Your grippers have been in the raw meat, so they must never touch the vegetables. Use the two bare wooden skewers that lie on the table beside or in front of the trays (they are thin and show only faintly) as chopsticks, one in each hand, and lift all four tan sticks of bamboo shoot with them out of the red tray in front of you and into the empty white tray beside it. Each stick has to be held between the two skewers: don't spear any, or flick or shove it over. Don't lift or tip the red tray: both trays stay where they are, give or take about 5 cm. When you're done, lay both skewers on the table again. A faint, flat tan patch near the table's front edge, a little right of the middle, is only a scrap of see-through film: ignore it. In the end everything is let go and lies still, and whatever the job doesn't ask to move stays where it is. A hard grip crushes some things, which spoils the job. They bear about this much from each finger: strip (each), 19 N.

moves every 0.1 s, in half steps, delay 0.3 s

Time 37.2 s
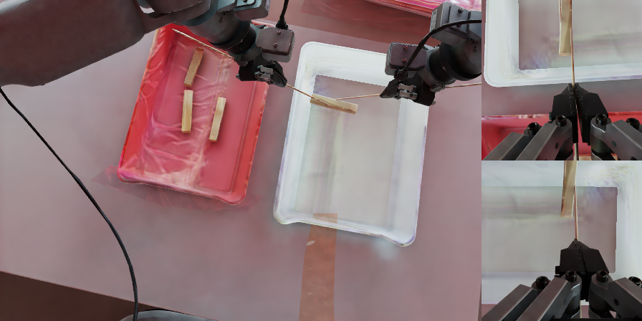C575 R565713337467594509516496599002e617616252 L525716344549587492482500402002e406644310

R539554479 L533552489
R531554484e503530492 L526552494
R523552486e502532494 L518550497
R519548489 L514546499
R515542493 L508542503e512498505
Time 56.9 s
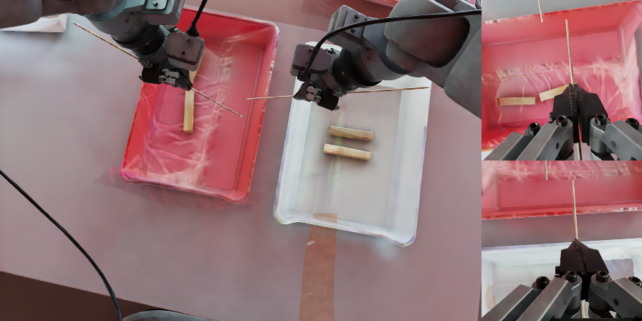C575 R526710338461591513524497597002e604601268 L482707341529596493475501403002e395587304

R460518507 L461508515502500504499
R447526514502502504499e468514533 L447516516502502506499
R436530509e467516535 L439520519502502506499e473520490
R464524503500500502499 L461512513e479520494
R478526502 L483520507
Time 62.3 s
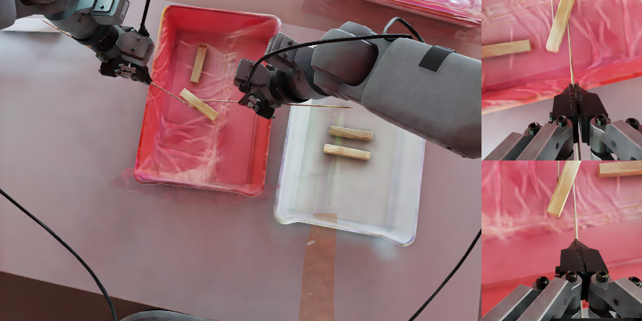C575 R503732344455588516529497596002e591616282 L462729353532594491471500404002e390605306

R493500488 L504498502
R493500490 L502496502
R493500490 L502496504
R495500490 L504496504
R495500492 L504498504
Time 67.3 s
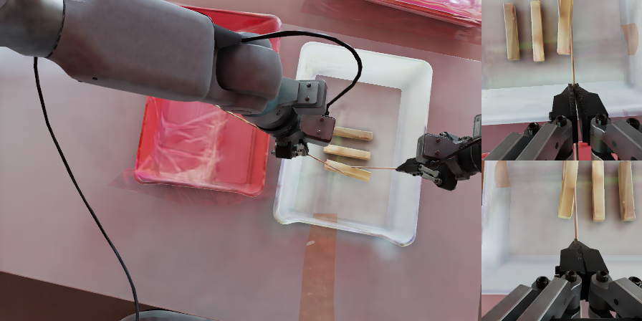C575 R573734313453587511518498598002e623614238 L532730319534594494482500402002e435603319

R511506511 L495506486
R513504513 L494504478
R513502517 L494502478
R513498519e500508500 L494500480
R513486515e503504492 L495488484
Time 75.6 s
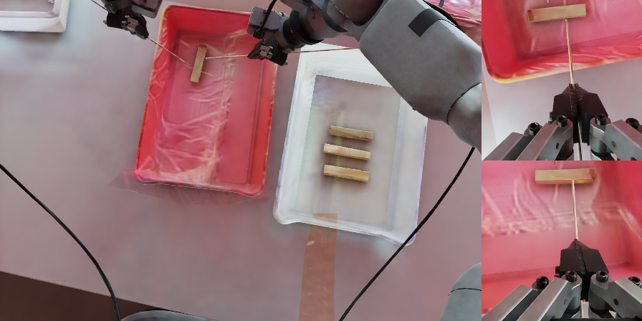C575 R507736368451586513522498597002e581634287 L459728374517598497476501403002e412597315

R495504508 L514504497500498496499
R497502508 L516504495e490512499
R498502506 L514506493498498494499
R496502504e496512500 L515506493495498492499
R492502503e494512500 L512506497495498492499
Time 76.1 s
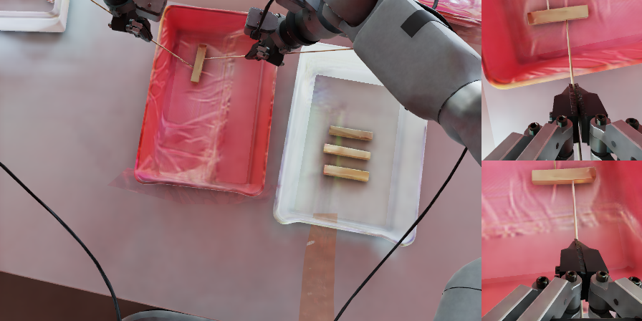C575 R506738369452587513522498597002e579636288 L461730375517598498476502403002e413599315

R490500501 L514506499497500492499
R490500501 L516506501497500490499
R488500501 L516506503497498490499
R486502499 L516506505497498490499
R484502497 L516508505497498490499
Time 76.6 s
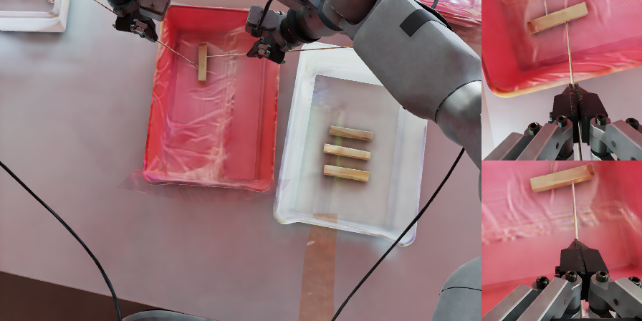C575 R507738370452587514523497597002e578637288 L463731375521598496476502403002e412602316

R482504495 L517510507497498490499
R483506489 L515508507497498492499
R485506485 L511506507
R483506481 L515502507
R481504481 L517500507
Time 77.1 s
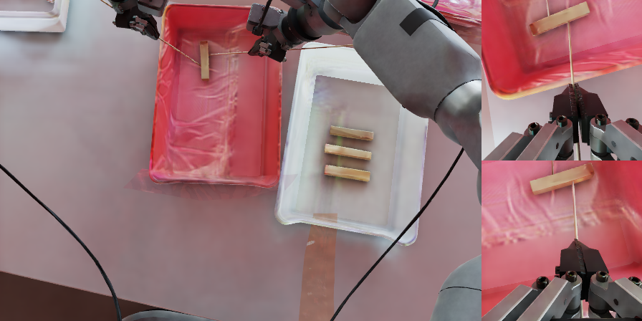C575 R507738371453587514524497597002e578637288 L463732377525597495476501403002e413605316

R483500481 L517494507
R483496483 L516490505
R483482485 L516476505
R481468485 L514462505
R489452493e514490495 L509446507
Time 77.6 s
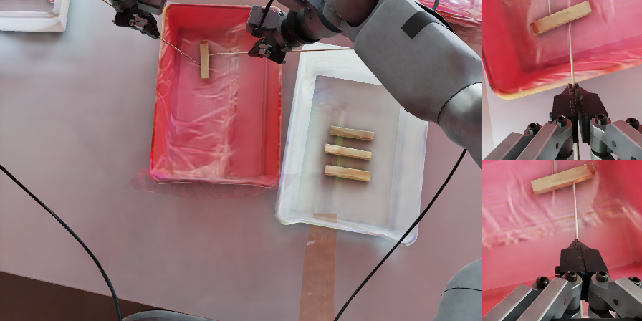C575 R507738370453587515524496597002e580636287 L464733377526596494477500403002e413606317

R492442495e517486493 L505438508
R488462497 L499458510e477486490
R490486495 L497482508e481502493
R491498491 L498496504
R491500493 L496498504
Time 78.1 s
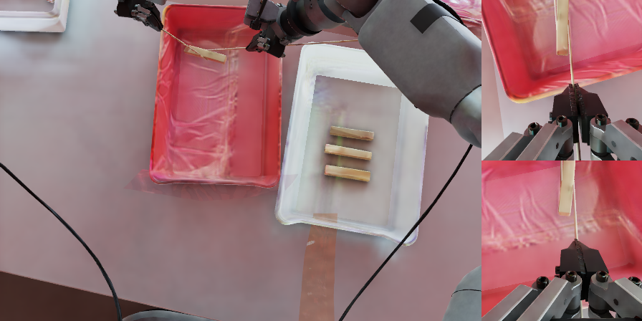C575 R506728370453587514523497597002e582634286 L466723378526596494475501403002e412602316

R491500493 L496496504
R491500493 L496496504
R492500495 L498496506
R494500494 L498498506
R496500494 L500498506
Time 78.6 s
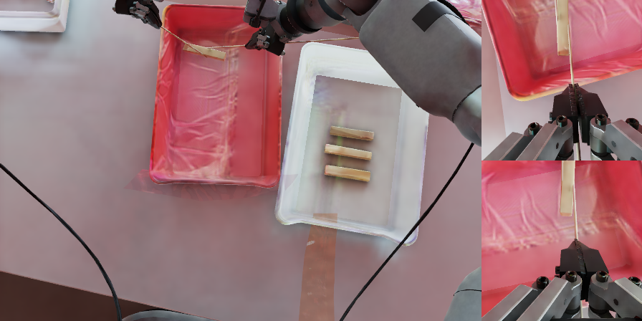C575 R506728369452587514523497597002e583634286 L466723377527596494476500403002e411601315

R496500496 L500498504
R496500496 L500498504
R498486494 L502482502
R499472492 L504468500
R515454481 L517452491
R526448470 L528444478
R535454457 L538452467
R540466451 L543462461
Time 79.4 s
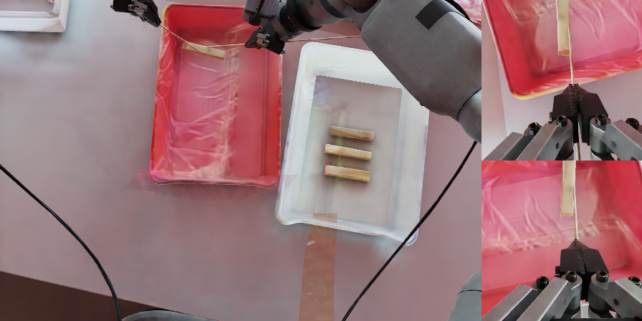C575 R506724368452587514523497597002e585632285 L466719376527596493477500403002e409599314

R533478459 L534476467
R533482459 L534480467e485490491
R540486451 L541484459e485494493
R537488457 L539486465
R537492455 L537490465
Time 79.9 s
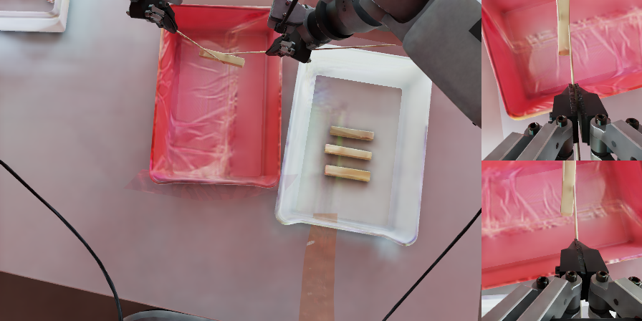C575 R516715358452587514523497597002e599626275 L476709366527596493477500403002e407591311

R544492448 L543490459
R539496455 L537492465
R539498455 L537496465
R546500448e533484453 L547498458
R541500453e527484460 L541498463
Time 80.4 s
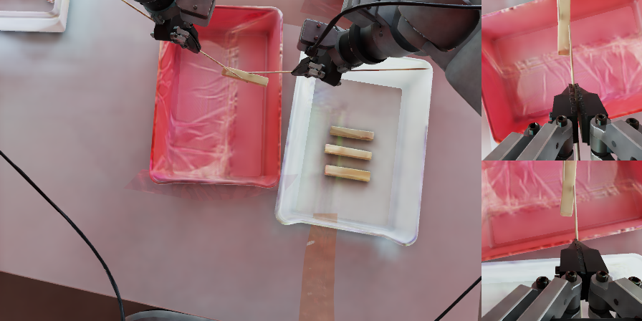C575 R527712347452586514523497597002e609623264 L487707356528596493478500403002e406589310

R541502453 L539498463
R546502448 L545500458
R541504455 L539500465
R541506453498498498499 L539502463
R548506446 L545504456502500502499
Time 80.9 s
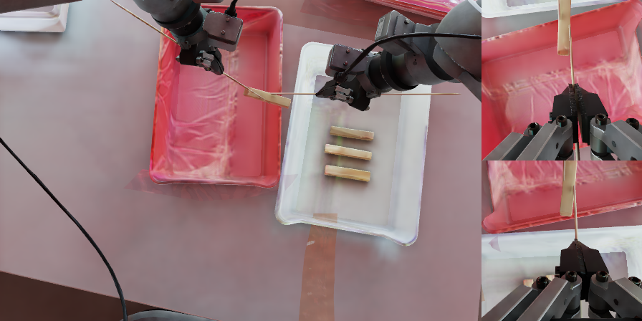C575 R538711336452586514523497597002e616620253 L498706345528596493478500402002e409587311

R543508453 L539504463e538480503
R541512453 L537508463e544476503
R546512448 L543510461
R543512453 L537508465
R541516453e512510451 L537514465
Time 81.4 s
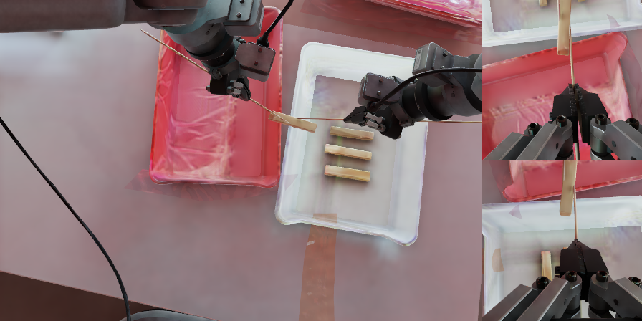C575 R548712326452587514522496598002e621619241 L508707334528596494479500402002e415586312

R548520448e514512443 L543518461e556484504
R540520451 L535518465e560476499
R537524457 L532520471
R543530453 L537528465
R533528459 L526524472
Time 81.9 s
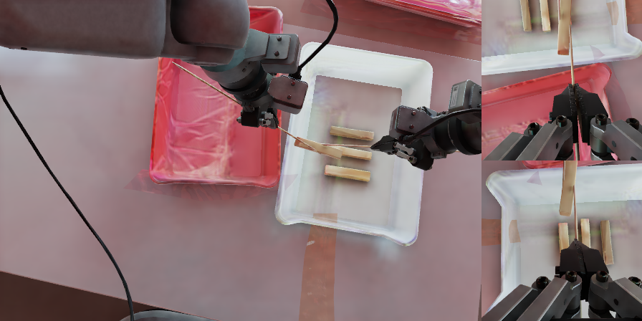C575 R559715315452587514522497598002e625620228 L519710323528596493478500402002e425585313

R529532462 L522530476
R535542461 L528540476e551512506
R535552459 L528548474502500502499e553518508
R528552470 L521550484
R522550476 L515550491
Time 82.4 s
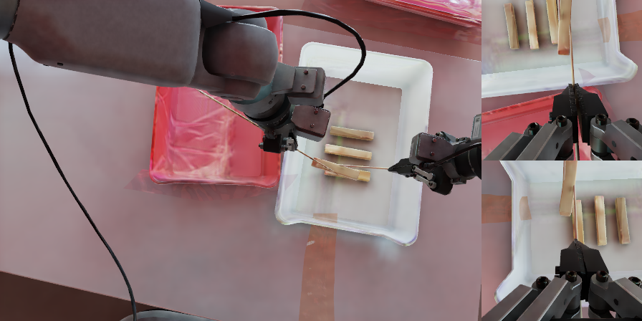C575 R568721307452587514521496598002e626621221 L527716315528596493478500402002e434587315

R518550479 L512548495
R513546485 L506544502
R509542487 L502540504
R507532491e498518504 L501530508
R507524491e498516500 L499522508
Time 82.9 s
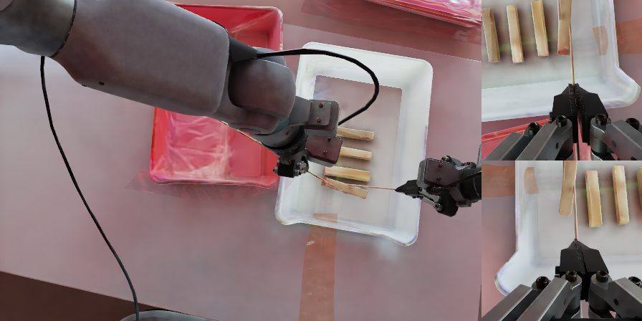C575 R571732302452587514522497598002e626622219 L531727310528596493479499402002e441594317

R508514499 L498512504e498514504
R511508507 L496506498e494510502
R511504511 L496502494
R511504515 L493502488
R511502515 L493500486
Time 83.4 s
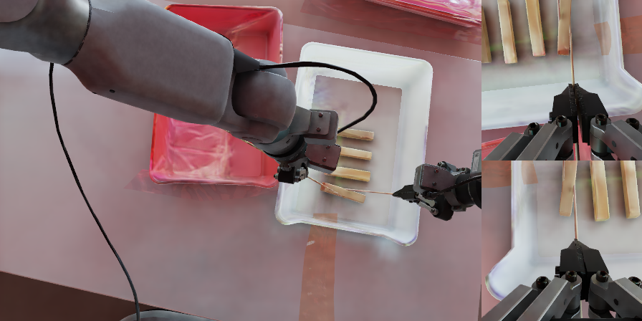C575 R572737302452587513521497598002e626625221 L531731310528596494478500402002e443598318

R511498515 L493498486
R511486513 L495488488
R511474513 L495478490
R511458511 L496462494
R511446509 L496450496
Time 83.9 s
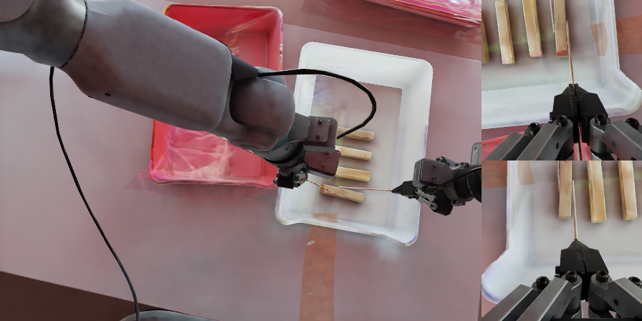C575 R572736304451587511521499598002e625625223 L531730308528596495478501402002e442597318

R511464511 L496468496
R509488511 L496490494
R508500505 L491504493
R510500505 L492504495
R511500507 L494504494
